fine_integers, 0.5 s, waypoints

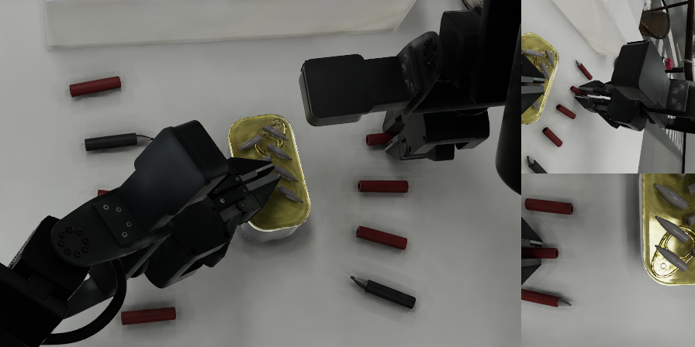R 510 -131 18, 11 1 -99, 99 7 11, 11. L 448 19 73, 44 -79 -43, -87 -49 0, 3. Camera 179 175 856, 33 -19 -93, -8 -98 17
50985,-13098,1809,20852,22470,1206,1075,44770,1857,7274,19607,-11542,12434,324

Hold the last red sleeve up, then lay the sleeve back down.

50906,-12987,2202,20871,22498,1216,2448,44804,1806,7763,19590,-11551,12437,1823
